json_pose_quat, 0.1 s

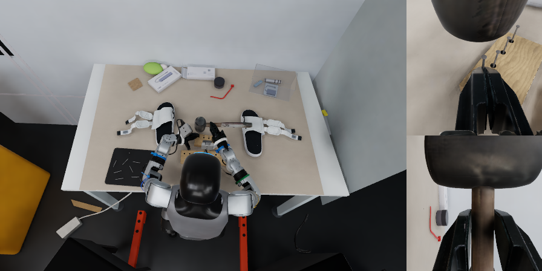R 382 -14 128, 84 53 8, -7 -4 100, 20. L 363 51 48, 50 -78 -38, -84 -54 1, 1. Camera -175 -16 1037, 48 3 -88, 10 -99 2
{"right": {"position": [0.382, -0.014, 0.128], "rotation": [0.355, 0.328, 0.595, 0.642], "gripper": 0.020}, "left": {"position": [0.363, 0.051, 0.048], "rotation": [0.270, 0.731, -0.395, 0.486], "gripper": 0.001}}

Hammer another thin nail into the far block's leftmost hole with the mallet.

{"right": {"position": [0.383, -0.016, 0.128], "rotation": [0.353, 0.331, 0.597, 0.640], "gripper": 0.000}, "left": {"position": [0.362, 0.052, 0.043], "rotation": [0.267, 0.733, -0.397, 0.484], "gripper": 0.000}}
